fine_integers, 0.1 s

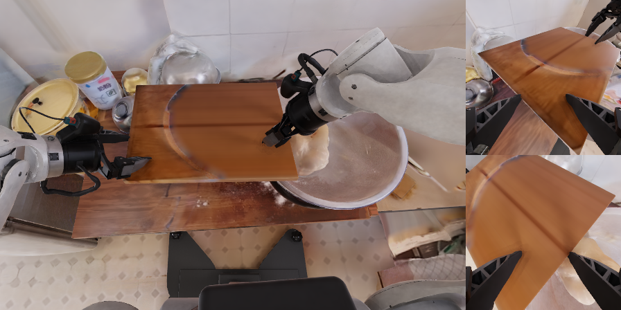R 382 -96 291, 16 39 -91, 66 -73 -20, 82. L 365 240 289, 39 -60 -70, -75 -65 15, 82. Camera 103 30 784, 43 -3 -90, -7 -100 0
38176,-9559,29077,-26202,-9527,-4174,8240,36492,23965,28863,23503,-9832,8822,8240

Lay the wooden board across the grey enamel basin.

37811,-12085,29778,-25815,-9338,-4324,8240,36187,18827,29249,22937,-10374,8651,8228
